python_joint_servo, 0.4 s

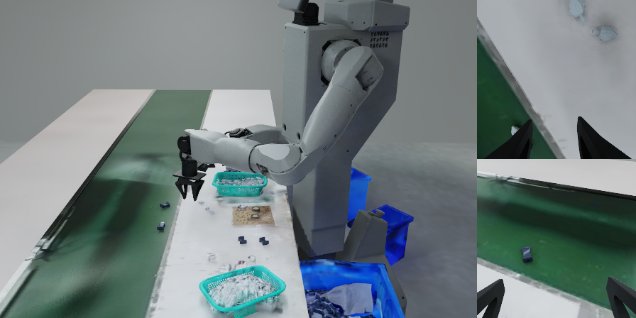R joints 30 -4 -2 126 -5 -26 1, 449 -239 145, 93 3 -36, 3 -100 -1, 89. L joints 51 25 -75 -90 -35 18 86, 523 -33 89, 1 -1 -100, -71 70 -2, 39. Camera 972 1697 886, -33 -88 -34, -94 35 0
right.servo_j([0.530, -0.075, -0.038, 2.191, -0.089, -0.461, 0.019])
right.gripper.move(0.089)
left.servo_j([0.889, 0.432, -1.318, -1.576, -0.605, 0.313, 1.493])
left.gripper.move(0.039)

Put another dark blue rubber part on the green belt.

left.servo_j([0.826, 0.643, -1.299, -1.767, -0.573, 0.525, 1.468])
left.gripper.move(0.040)
